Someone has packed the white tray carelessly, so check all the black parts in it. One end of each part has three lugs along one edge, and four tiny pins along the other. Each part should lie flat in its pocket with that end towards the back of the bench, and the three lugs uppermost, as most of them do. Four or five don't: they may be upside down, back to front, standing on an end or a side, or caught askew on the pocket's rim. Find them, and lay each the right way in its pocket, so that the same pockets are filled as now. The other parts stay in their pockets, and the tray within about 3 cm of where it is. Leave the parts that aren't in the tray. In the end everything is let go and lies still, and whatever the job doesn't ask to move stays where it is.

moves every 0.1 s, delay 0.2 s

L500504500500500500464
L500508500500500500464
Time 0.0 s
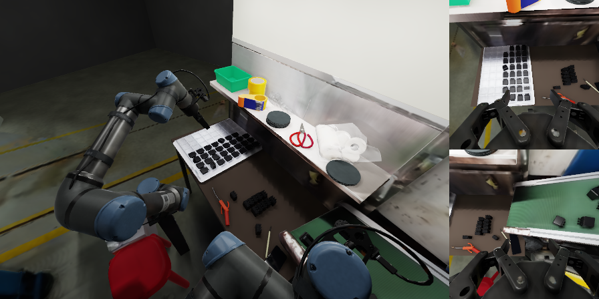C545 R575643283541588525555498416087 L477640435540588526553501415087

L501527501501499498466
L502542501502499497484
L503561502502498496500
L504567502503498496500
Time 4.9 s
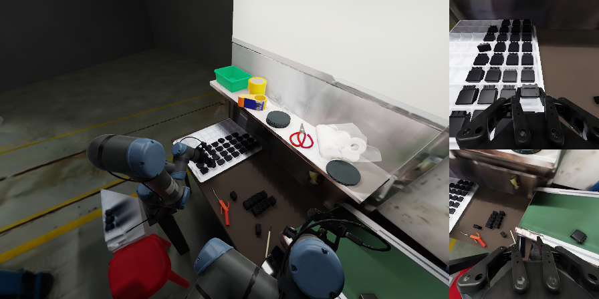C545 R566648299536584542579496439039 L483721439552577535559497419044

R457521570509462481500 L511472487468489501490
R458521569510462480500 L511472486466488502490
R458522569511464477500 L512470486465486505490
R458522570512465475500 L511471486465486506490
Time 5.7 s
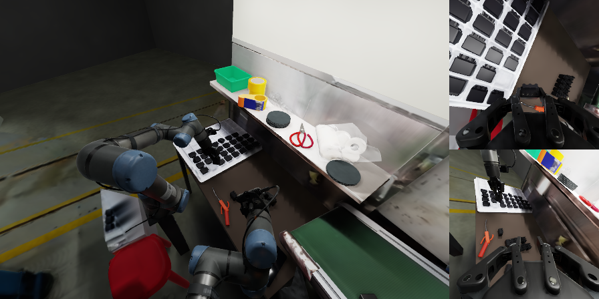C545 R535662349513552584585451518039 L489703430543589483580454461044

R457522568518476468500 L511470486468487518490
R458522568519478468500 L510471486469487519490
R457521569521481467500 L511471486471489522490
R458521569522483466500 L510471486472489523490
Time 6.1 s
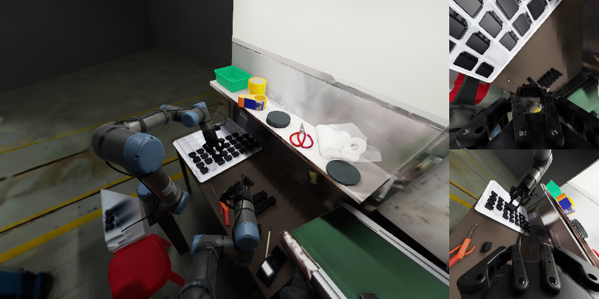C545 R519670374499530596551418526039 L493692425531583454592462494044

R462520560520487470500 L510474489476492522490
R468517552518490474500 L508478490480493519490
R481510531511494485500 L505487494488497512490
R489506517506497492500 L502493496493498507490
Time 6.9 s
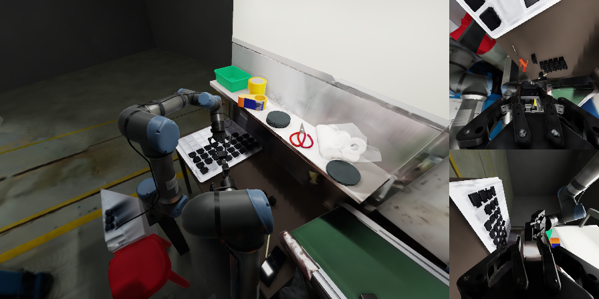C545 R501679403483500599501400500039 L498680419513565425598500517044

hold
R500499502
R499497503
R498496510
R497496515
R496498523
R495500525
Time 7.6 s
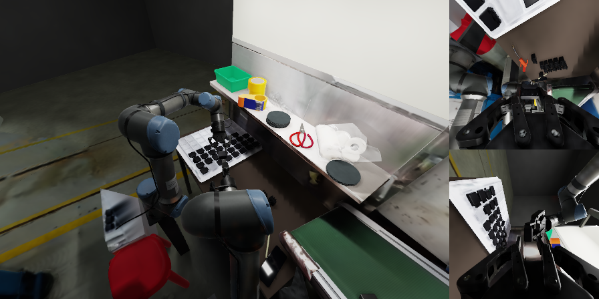C545 R500678406483500599500400500039 L498680419513565425599500517044

R496501523
R497501518
R498501510
R499500506
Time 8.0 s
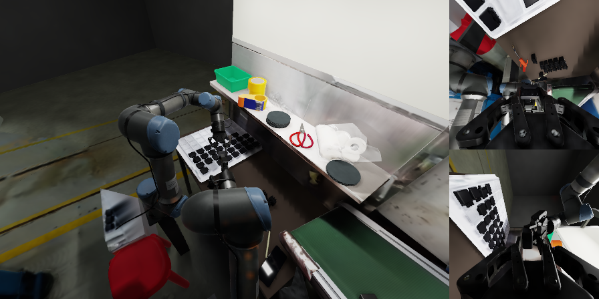C545 R499678414483500599500400500039 L498680419513565425599500517044

R499501501500500500460
R500500501500500500460
R500501500500500500461
R500499500500500500475
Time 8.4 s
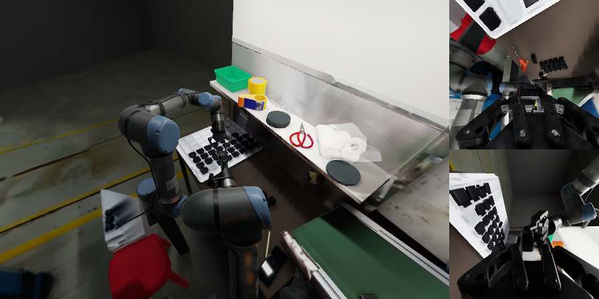C545 R499678416483500599500400500031 L498680419513565425599500517044

R500499500500500500475
R500499500500500500475
L499500500500499500527
L499500500500499500527
L500500500500500500527
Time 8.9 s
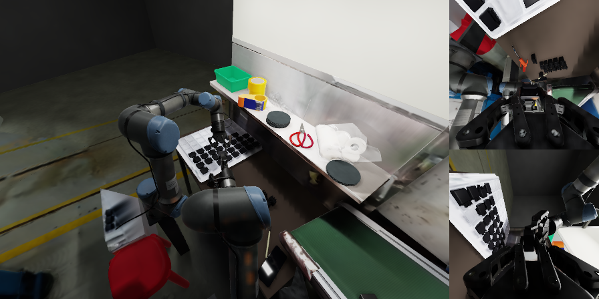C545 R499678416483500599500400500025 L498680419513565425599500517044

L500500500500500500518
R500500500498500510490 L500500500503500501505
R500500500497500519490 L500500499505500501500
R500501500494500538490 L500500499511500502500
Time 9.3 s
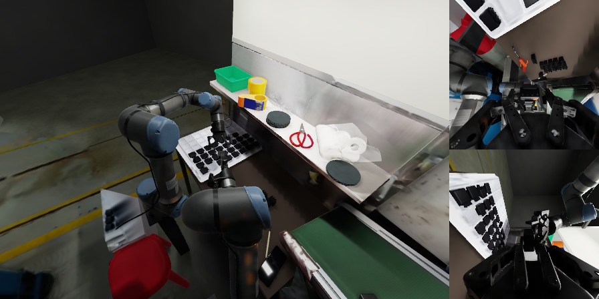C545 R499678416483500599501400500025 L498680419513565426598500517070

R500501500492500550490 L500499498514500502500
R500502500490500560490 L500499498516500503500
R500502500490500561490 L500499498516500503500
R500501500490500562490 L500499498517500503500
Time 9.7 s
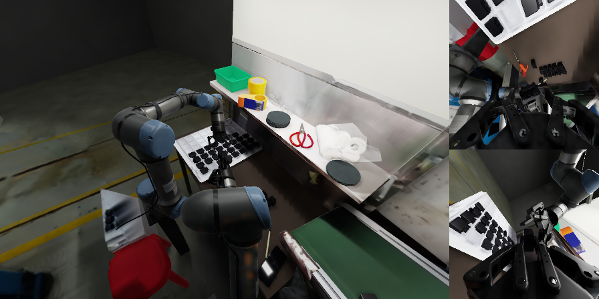C545 R499677416483500599548412508025 L498680419512575435598500518070

R500501500490500562490 L500499497517500503500
R500501500489499563490 L500499497517500503500
R500501500489500562490 L500499498517500503500
R500501500489500562490 L500499498517500503500
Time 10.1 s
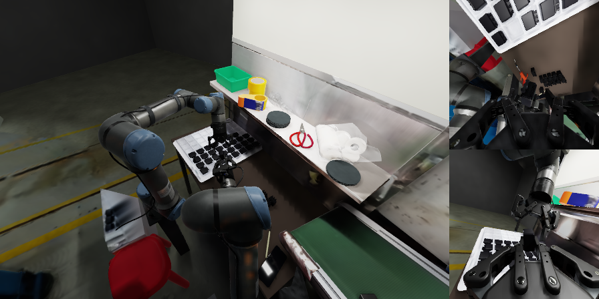C545 R499678416483500599595473516025 L498679418508587452598500518070

R500501500490500562490 L500498498517500503500
R500501500490500563490 L500499498517500503500
R500501500490500563490 L500498499517500503500
R500502500489500561490 L500499498517500503500
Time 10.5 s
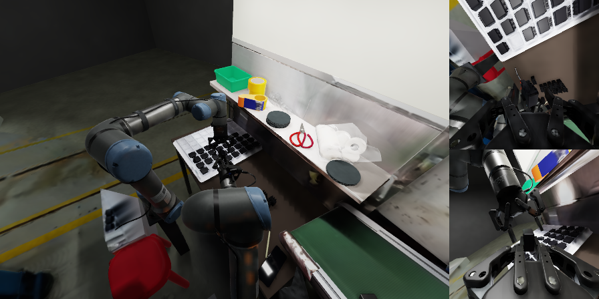C545 R498677416483500599585550515025 L498679418505596472598501518070

R500502500490500560490 L500498498517500503500
R500502500492500549490 L500499498514500502500
R500501500494500538490 L500499499510500501500
R500502500496500520490 L500500500505500501486
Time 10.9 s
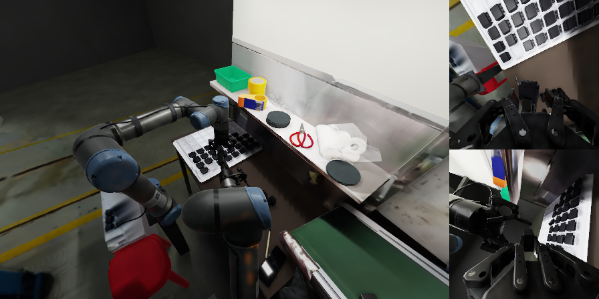C545 R498677416483500599526596505025 L498679417501600493598501518070

R500502500498500510490 L500499500503500500486
R500502500 L500499500501500500488
hold
R500502500
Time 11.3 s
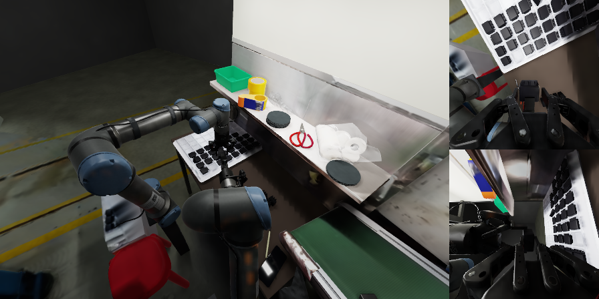C545 R498677416483500599500600500025 L498678417500600499598500518056

R500502500
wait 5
L500499500500501499500
L499498500500502499500
L499498500501503498460
L499499500501502499460
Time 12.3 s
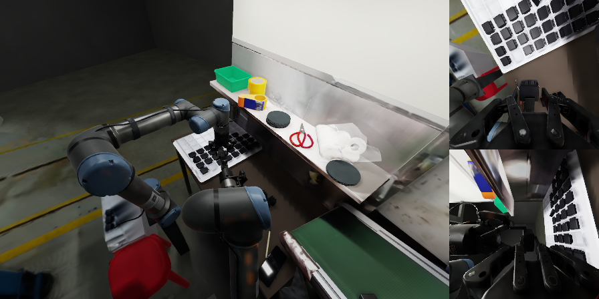C545 R498678416483500599500600500025 L498678417500600500599500517056

L500500500500501499460
L500500500500500500460
L500500500500500500460
L500500500500500500460
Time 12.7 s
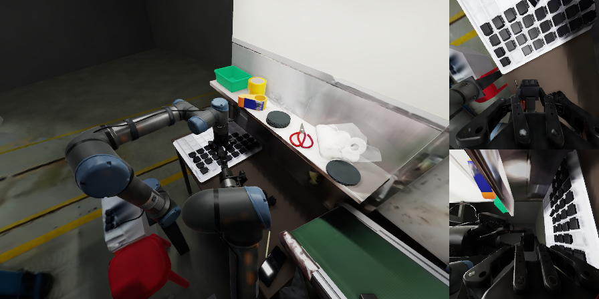C545 R498678416483500599500600500025 L498678417502600500599498515043

hold
hold
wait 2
R500500500500500500514
R500500500500500500514
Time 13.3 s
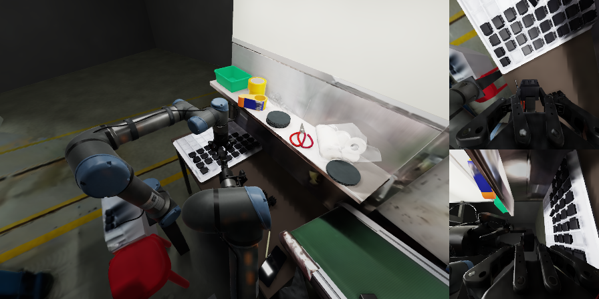C545 R498678416483500599500600500025 L498678417502600500599498515043

R501500494500500500514
R502500488500500500509
R504499475 L500502501
R506498467 L499503502500502500490
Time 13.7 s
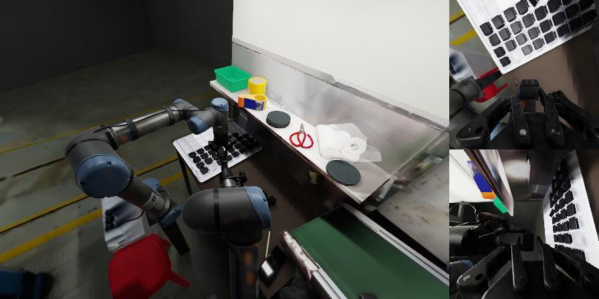C545 R499678415483500599500600500039 L498678417502600500599498515043

R505498471 L494517508500511500490
R503498480 L490529513500520501490
R501497492 L483547521500532501490
R501497495 L480556525501538501490
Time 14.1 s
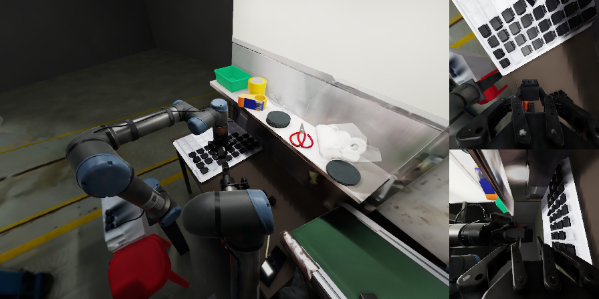C545 R500678405483500599500600500039 L497681419502600500600498507043

R500498499 L476565529501543501490
R500498500 L477565529500544501490
L477564528500543501490
L477561527500542501490
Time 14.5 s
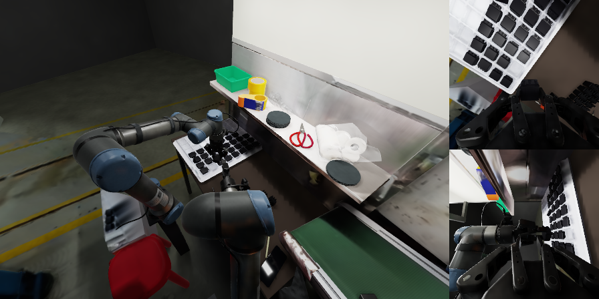C545 R501678403483500599500600500039 L490701427501600501592500461043

L482548521500532500490
L487536516500524501490
L494518507500511500490
L497509503500505500490
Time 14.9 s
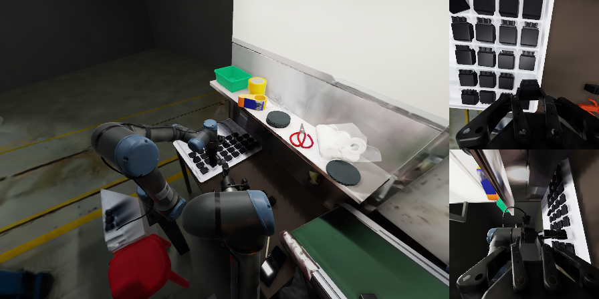C545 R501678403483500599500600500039 L482721436500600500564500423043

hold
hold
hold
hold
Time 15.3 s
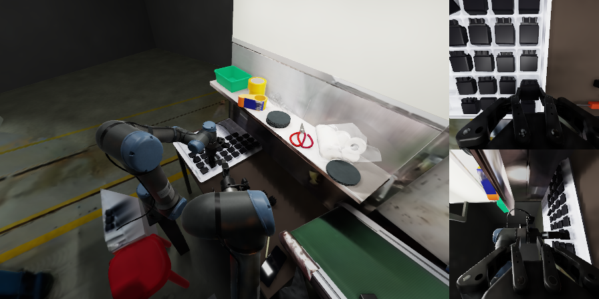C545 R501678403483500599500600500039 L481724438500600500558500419043

hold
L500502500
L500506500
L500510500
L500513500
L500513500
L500510500
L500507500
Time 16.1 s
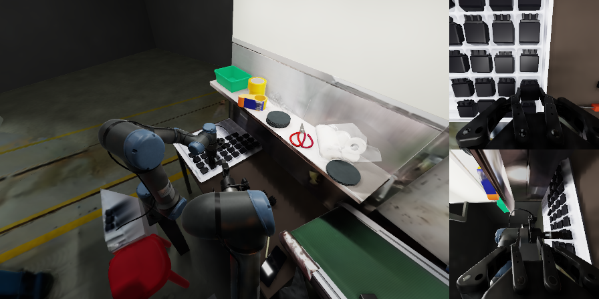C545 R501678403483500599500600500039 L481727438500600500558500419043

L500503500500500500514
L499501499500500500505
L499500499500500500505
hold
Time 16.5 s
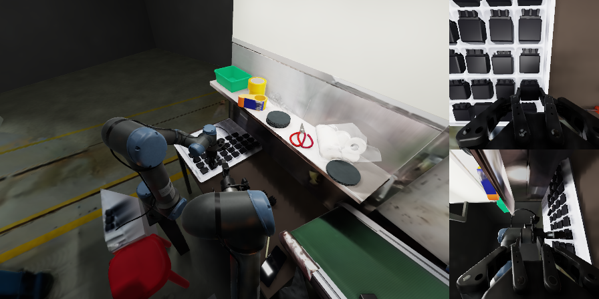C545 R501678403483500599500600500039 L481730438500600500558500418047

hold
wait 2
L500495500
L500491500
L501485503
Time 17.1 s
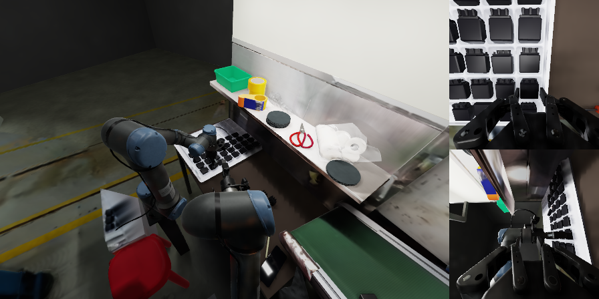C545 R501678403483500599500600500039 L481730438500600500558500418048

L502482505
L505485520502497500500
L508491533503494500500
L513495555505489500500
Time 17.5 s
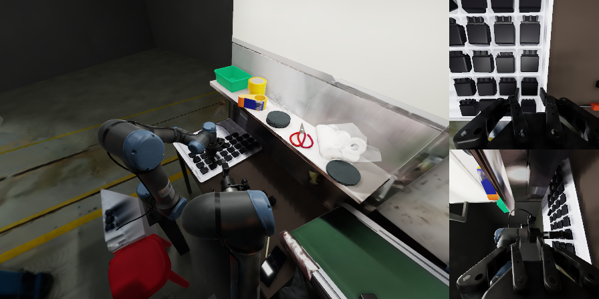C545 R501678403483500599500600500039 L481725439500600500558500419048

L515495565506488500500
L517494573507486500500
L517494572507486500500
L517494573507486499500
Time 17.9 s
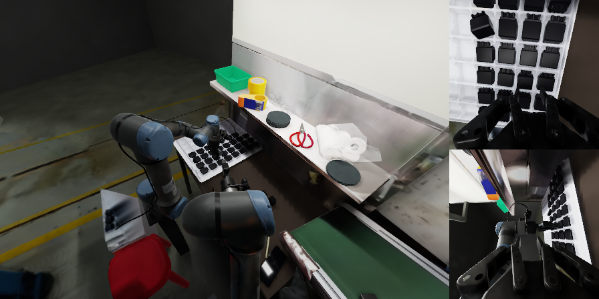C545 R501678403483500599500600500039 L485722458500600507568505427048

L517495573507487499500
L516501570506487499500
L516507566506487499500
L511508549504491499500
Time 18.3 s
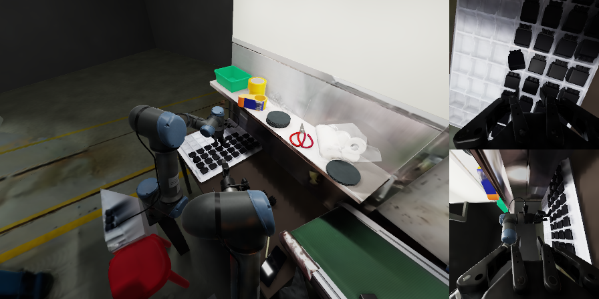C545 R501678403483500599500600500039 L491720484499599515579510440048

L507505534503494499500
L503502514
L501502506
hold
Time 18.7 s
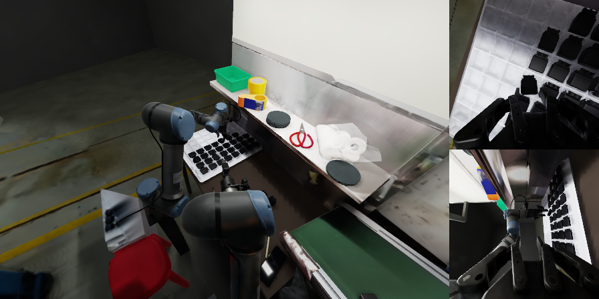C545 R501678403483500599500600500039 L495722501498598520585512449048

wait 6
L501501500501500500506
L501502500501501501506
L500507500501501501505
L500512500
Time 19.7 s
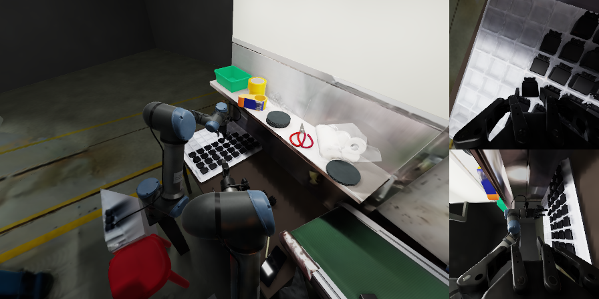C545 R501678403483500599500600500039 L495722502498598521586512450052

L500514500
L500515500
L499510500
L500507500
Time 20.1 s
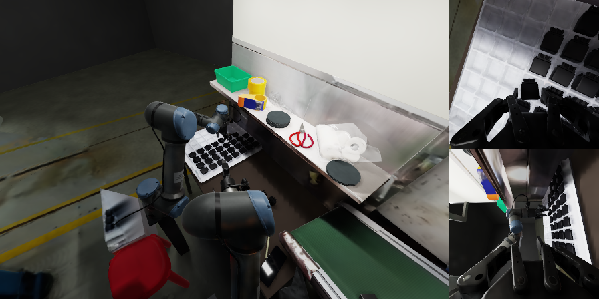C545 R501678403483500599500600500039 L495726502498598522585513449054

L499502499500500500460
L499501499500500500460
L499500499500500500460
L500500499500500500460
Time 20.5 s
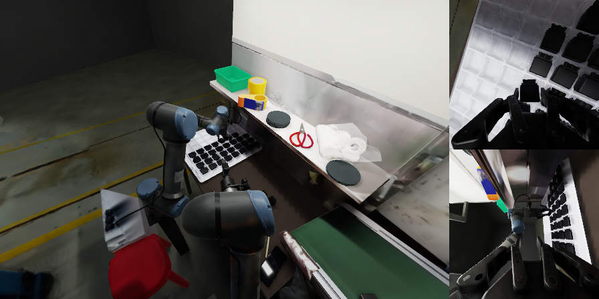C545 R501678403483500599500600500039 L495728502498598522585513449048

L500500499500500500460
L500500500500500500460
L500495500
L500491500
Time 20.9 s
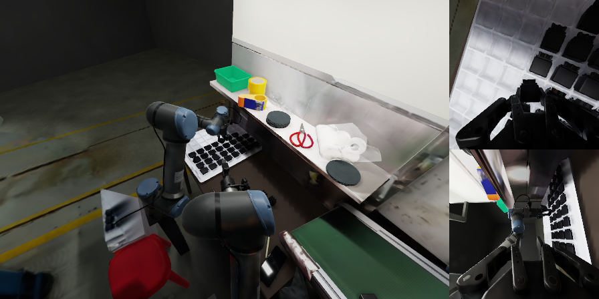C545 R501678403483500599500600500039 L495728502498598522585513449044

L500488500500501499490
L501487501501502498490
L501491502504508492490
L501496501507513486490
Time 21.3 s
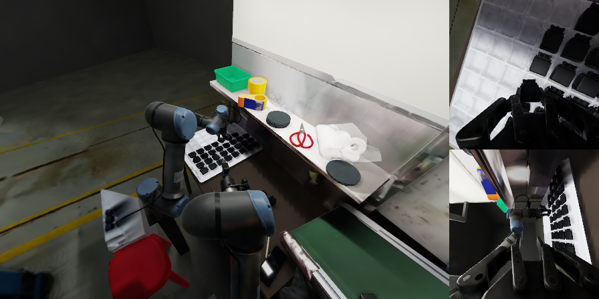C545 R501678403483500599500600500039 L495726502498598521585513449044

L501499502510519480490
L502498502512522478490
L501498502515522478490
L501498501516521479490
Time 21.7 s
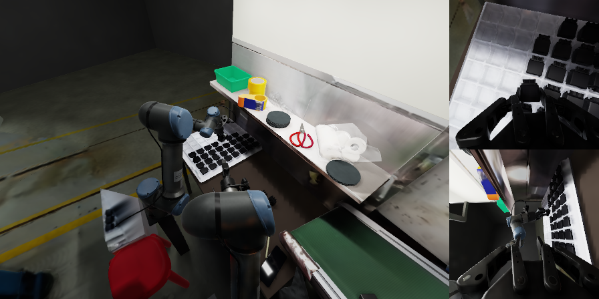C545 R501678403483500599500600500039 L496724502520594528577503436044

L501498501512515484490
L501500501508510489490
L500501501503504495490
L500501500
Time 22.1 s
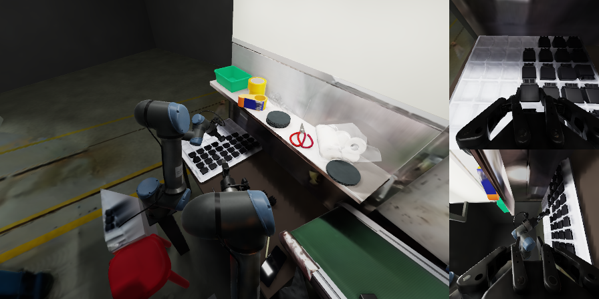C545 R501678403483500599500600500039 L496723502548580536560500420044

hold
hold
hold
hold
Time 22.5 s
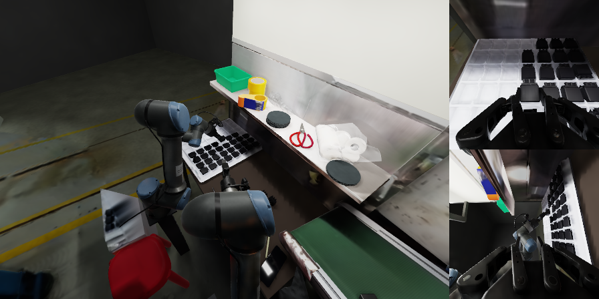C545 R501678403483500599500600500039 L496724502551578536558499418044

L500501500
L500502500
L500507500
L500511500
L500514499
L500514499
L500512499
